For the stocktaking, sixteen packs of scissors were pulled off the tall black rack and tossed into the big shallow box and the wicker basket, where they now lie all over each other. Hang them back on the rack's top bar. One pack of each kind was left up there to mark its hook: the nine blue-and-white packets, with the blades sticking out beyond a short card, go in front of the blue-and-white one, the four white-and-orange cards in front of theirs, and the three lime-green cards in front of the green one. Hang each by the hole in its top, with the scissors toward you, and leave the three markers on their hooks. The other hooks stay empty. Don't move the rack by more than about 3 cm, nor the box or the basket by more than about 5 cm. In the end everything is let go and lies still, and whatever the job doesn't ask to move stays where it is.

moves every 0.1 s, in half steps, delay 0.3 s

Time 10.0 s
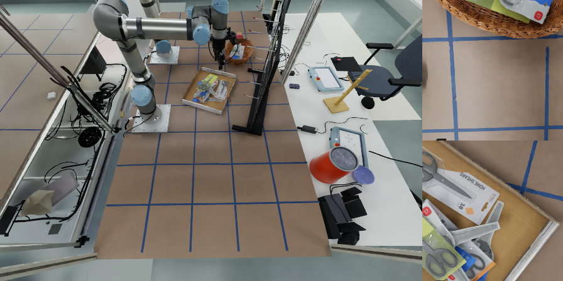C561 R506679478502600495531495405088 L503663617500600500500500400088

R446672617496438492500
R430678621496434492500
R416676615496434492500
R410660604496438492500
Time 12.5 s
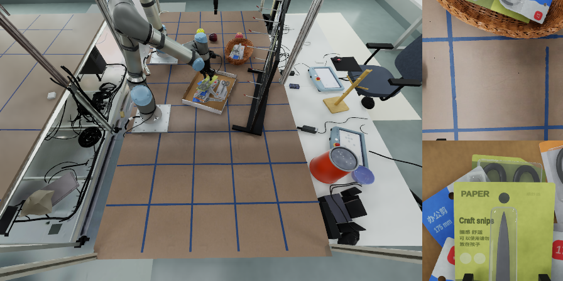C561 R488731513513599497582487444048 L503663617500600500500500400088

R502508500
R502508500
R502508500
R502508500
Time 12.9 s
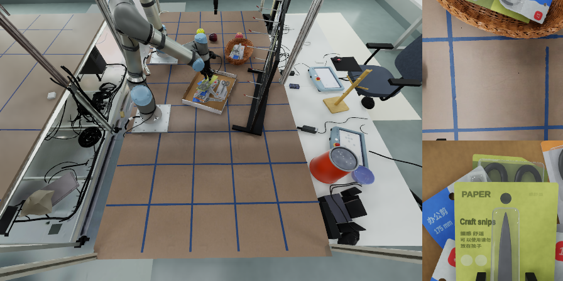C561 R488732513513599497581487443031 L503663617500600500500500400088

R500510500
R500510498
R500510498
R502508498
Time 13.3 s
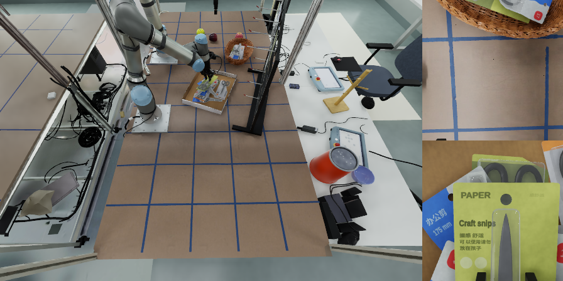C561 R488733513513599497581487443031 L503663617500600500500500400088

R502506498
hold
hold
hold
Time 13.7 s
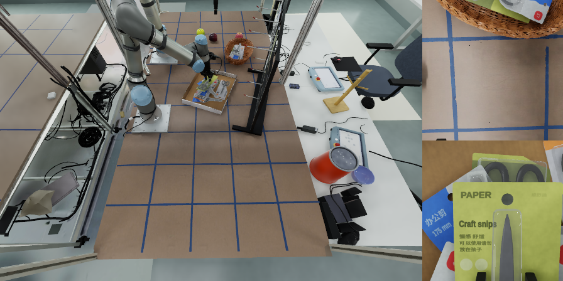C561 R488734513513599497581487443031 L503663617500600500500500400088

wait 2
R500500500500500500469
R500500500500500500469
R500500500500500500469
hold
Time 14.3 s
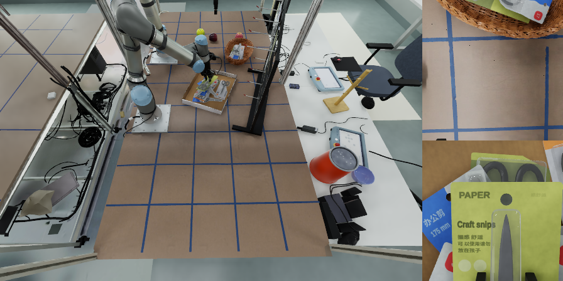C561 R488735513513599497581487443031 L503663617500600500500500400088

R500500500500500500478
R500500500500500500483
R500500500500500500483
R500500500500500500483
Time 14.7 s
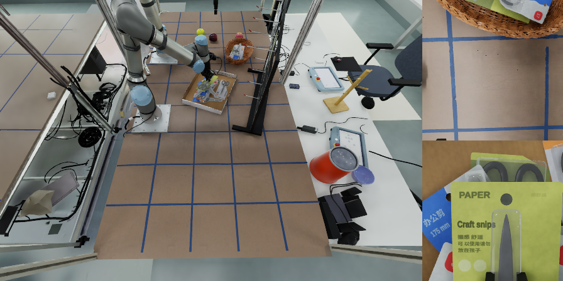C561 R488735513513599497581487443017 L503663617500600500500500400088

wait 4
R500490500
R500480500
R500460500
R502440502
R502426502
R502420502
R500436502
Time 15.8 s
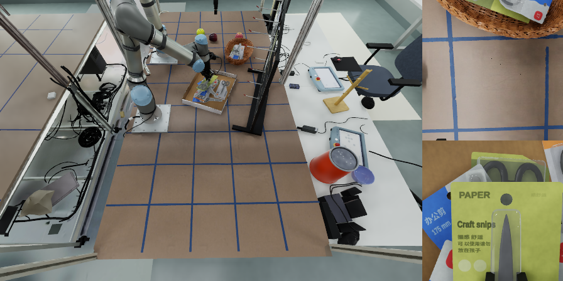C561 R488732512513599497581488443017 L503663617500600500500500400088

R500454502
R500472502
R500484502
R500490502
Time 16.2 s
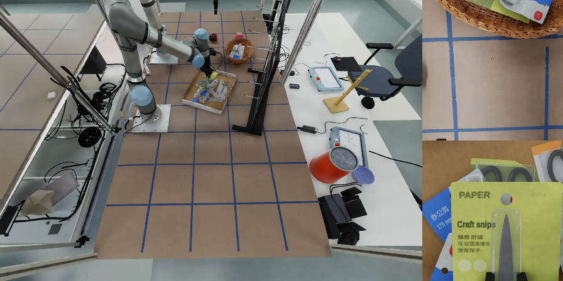C561 R488724512513599497581488443017 L503663617500600500500500400088

R500494502
hold
hold
hold
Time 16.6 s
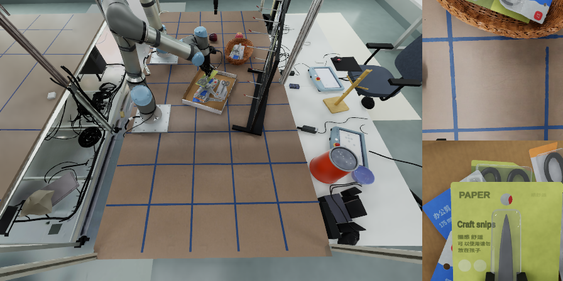C561 R488722513513599497581488443017 L503663617500600500500500400088

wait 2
R504500498
R516496498502502494490
R534486495504506486490
R556474491506512474490
R576460485507518464490
R596440480509524454490
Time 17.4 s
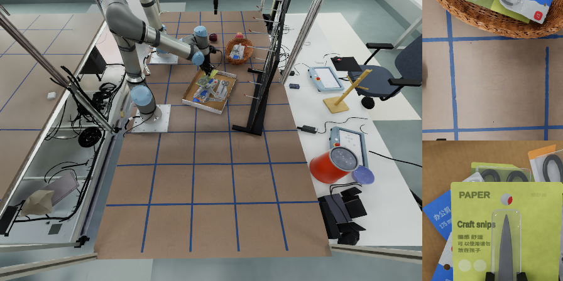C561 R489721513515599497581486443017 L503663617500600500500500400088

R612420472513528444490
R621400464515534436490
R625380456519538428490
R623360446523542422490
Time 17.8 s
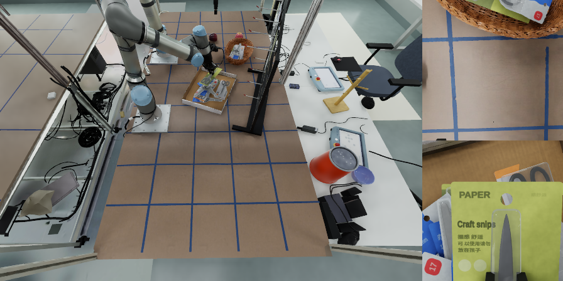C561 R499716511530595499573476436017 L503663617500600500500500400088

R615340434527546418490
R603324424531548415490
R584310412532550413490
R564300403536550411490
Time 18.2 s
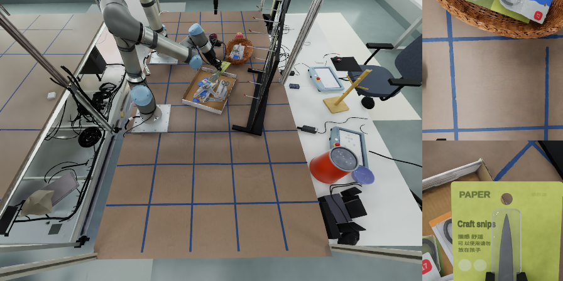C561 R514702506557582499552463423017 L503663617500600500500500400088

R542298395538550411490
R520298390540548413490
R498306386543544415490
R480318386543542419490
